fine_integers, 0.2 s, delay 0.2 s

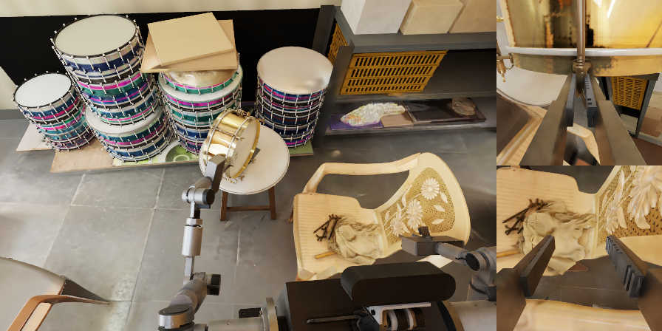R 317 -406 308, 56 -2 -83, -3 -100 0, 44. L 673 263 332, 75 -43 -50, 42 -27 87, 8. Camera -46 230 1328, 58 -4 -81, -7 -100 1
31721,-40641,30776,29951,-410,9158,4434,67310,26267,33172,18837,10564,6378,821

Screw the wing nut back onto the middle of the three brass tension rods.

31716,-40649,30777,29952,-385,9163,4422,67072,26111,32920,16611,9373,7241,0
